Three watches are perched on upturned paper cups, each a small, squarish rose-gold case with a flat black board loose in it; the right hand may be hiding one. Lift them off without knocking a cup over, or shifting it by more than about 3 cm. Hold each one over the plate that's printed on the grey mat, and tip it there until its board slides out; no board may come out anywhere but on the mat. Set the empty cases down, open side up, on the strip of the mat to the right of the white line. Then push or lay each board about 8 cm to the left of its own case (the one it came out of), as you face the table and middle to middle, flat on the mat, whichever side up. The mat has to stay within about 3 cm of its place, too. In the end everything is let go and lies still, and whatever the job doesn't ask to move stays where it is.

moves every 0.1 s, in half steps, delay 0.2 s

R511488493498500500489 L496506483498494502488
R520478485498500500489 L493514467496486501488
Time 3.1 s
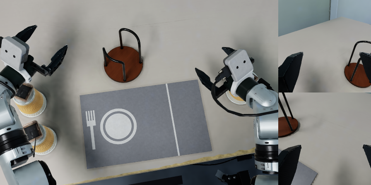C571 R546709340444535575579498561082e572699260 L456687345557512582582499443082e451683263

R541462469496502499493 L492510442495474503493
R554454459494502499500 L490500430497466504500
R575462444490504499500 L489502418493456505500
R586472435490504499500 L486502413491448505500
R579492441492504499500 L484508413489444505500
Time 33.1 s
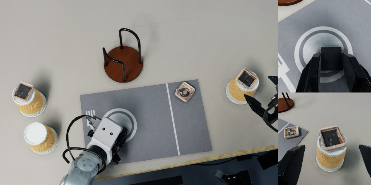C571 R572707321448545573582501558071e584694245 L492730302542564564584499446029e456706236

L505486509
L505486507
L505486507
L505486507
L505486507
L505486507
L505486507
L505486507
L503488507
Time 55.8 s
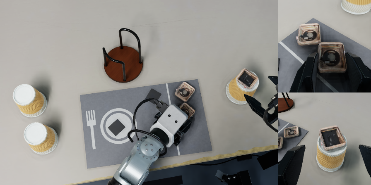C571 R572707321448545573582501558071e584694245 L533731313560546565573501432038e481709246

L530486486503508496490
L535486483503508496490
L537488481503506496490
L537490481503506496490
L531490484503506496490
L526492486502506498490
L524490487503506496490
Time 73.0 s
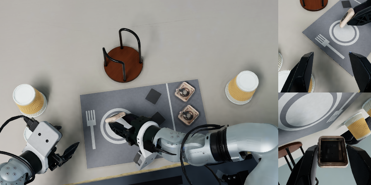C571 R489720305429554546431464437038e562674281 L464708294551562559576499435051e440692227

R496502497540470475490 L496496499
R494500497524482485490 L496496499
R494498499513490494490 L498496502
R494498499506494499490 L498496502
R492496499504496499490 L498496500
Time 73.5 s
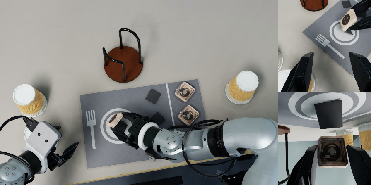C571 R490721305429554545442492419038e560670283 L464708294551562560576499435051e440692227

R494498501 L498498500
R494498501 L498496500
R494496501 L498496500
R492496499 L498498500
R494496499 L496498499
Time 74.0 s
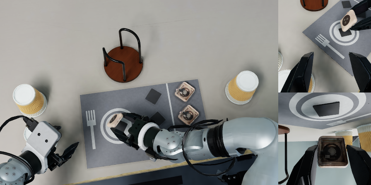C571 R490721304430555545442493418038e560670283 L464708294551562559576499435051e440692227

R494496501 L496496501
R492496501 L498496502
R494496501 L496496501
R494496501 L498496502
R494496501491508509490 L498496502
R494496501477518519490 L498496502
R492494503457534532490 L498498500
R490490501443544542490
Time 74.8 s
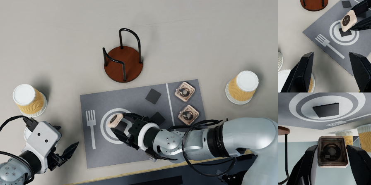C571 R490722305430555546439487422038e561671282 L464708294551562559576499435051e440692227

R488486500430554551490 L498498502
R488484502421560557490 L498498500
R498480502417564561490 L509506505500496500500
R508476501416568563490 L523514509
R533470497418572565490 L546530515500490500500
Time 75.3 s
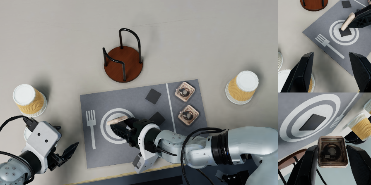C571 R491723304430556545430434474038e566680278 L464708294551562560577499436051e441693228

R548466491418574567490 L560542519500484500500
R579466485421578570490 L576554523498478502500
R594468479425578574490 L579562525497474504500
R608474479428580579490 L574560523497476506500
R608474481434580581490 L564554519499480506500
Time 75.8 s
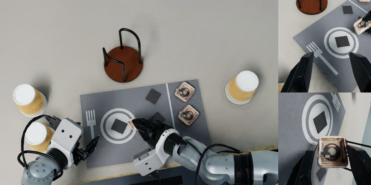C571 R507722301434555551478421557038e578686264 L478717299544560566584497446051e449701233

R595478485435578586490 L548540515499488506500
R584482492437576588490 L540532514499492504500
R564488501448564581490 L527520510
R558498506456556568490 L523512507502498502500
R539502508468540552490 L514504504
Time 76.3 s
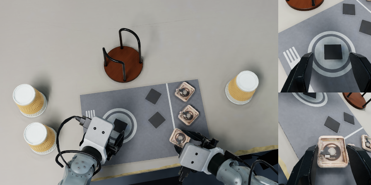C571 R530724294439550561554471579038e590683242 L489725302536562569590498456051e460708236

R528510502474528539490 L510500501
R516510500487514522490 L506498501
R510510497494506511490 L506498501
R505506497 L506498501
R501504496 L506498501
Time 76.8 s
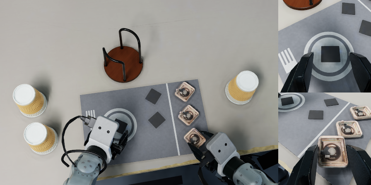C571 R537726295440546566573499568038e591682235 L489726303535563570590499456051e462709236

R497502495 L506498501
R497502493 L506498501
R497502493 L506498501
R497502493 L506498501
R497500495 L506498501
R497500495 L504498501
R497500495 L504498501
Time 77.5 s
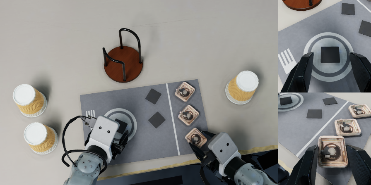C571 R537726295440545566574501567038e591682235 L490726303535562570590499456051e462709236

R497500495 L504498501
R496500497 L504498501
R496500497
R497500495
R497500495
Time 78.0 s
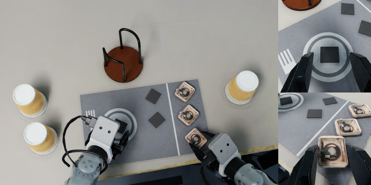C571 R537726295440545566574501567038e591683235 L490726303535562570590499456051e462709236

R496500497
R496500497
R498506500 L503506507
R497510504 L505516511
R497518504 L502528512500498500500
R498522500 L502532512
R499522496 L501530508
R499516496 L501526504
R497510495 L500520500
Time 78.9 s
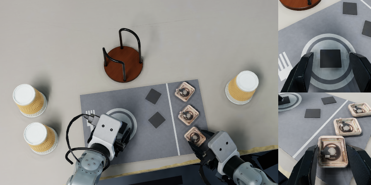C571 R537729296440545566574501567038e590685235 L491731305535561571590500456051e463709235

R497506495 L498514498
R497504495 L498510498
R497502495 L498508498
R497502495 L498506498
R497502495 L498504498
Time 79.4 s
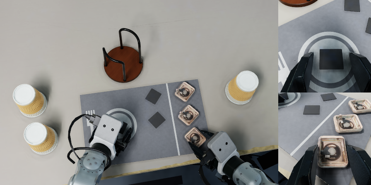C571 R537730296440545566574501567038e590686235 L491732306535561571590500456051e463709235

R497502495 L497504495
R497502495 L497506495
R497502495 L496504497
R498502498 L498504498
L498504498
L498504498
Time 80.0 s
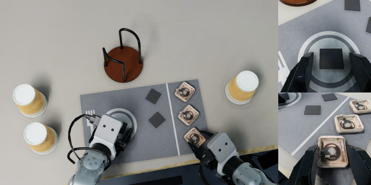C571 R537730296439545566574501568037e590686235 L491732306535561571590499456051e463709235

L498504498
L498504498
L498504498
R498502498500500500516 L498504498498498500460
R500502498500500500516 L498506498498498500460
R500500498500500500514 L498506498498500500462
L498506498498500500468
R504486499 L499506496498500500468
R508470497 L499506496498498500468
